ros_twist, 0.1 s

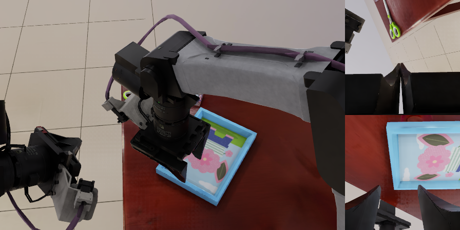R 247 -31 70, 2 1 -100, 79 -61 1, 54. L 277 160 121, 47 -67 -57, -44 38 -81, 0. Camera -85 27 653, 61 -6 -79, -10 -100 0

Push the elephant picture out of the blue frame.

right_twist: {linear: {x: -0.001, y: -0.002, z: -0.030}, angular: {x: 0.00, y: 0.00, z: 0.00}}
right_gripper: {position: 0.054}
left_twist: {linear: {x: -0.002, y: -0.003, z: -0.014}, angular: {x: -0.01, y: 0.07, z: -0.01}}
left_gripper: {position: 0.000}
